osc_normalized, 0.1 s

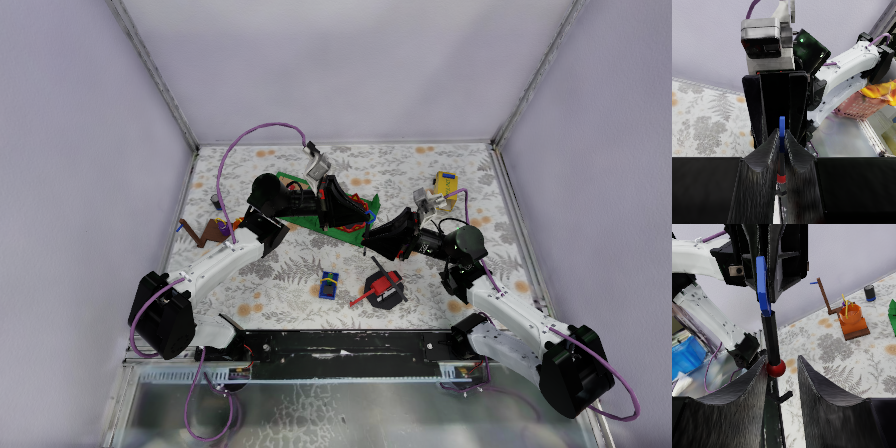R 182 -49 308, 24 95 21, 89 -13 -43, 27. L 202 -35 372, -7 -99 15, -92 12 38, 4. Camera -170 14 965, 51 2 -86, 0 -100 -2

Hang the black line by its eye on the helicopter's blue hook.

[0.001, 0.000, 0.003, -0.004, 0.003, 0.004, 0.38, 0.000, 0.000, 0.000, 0.000, 0.000, 0.000, 1.00]
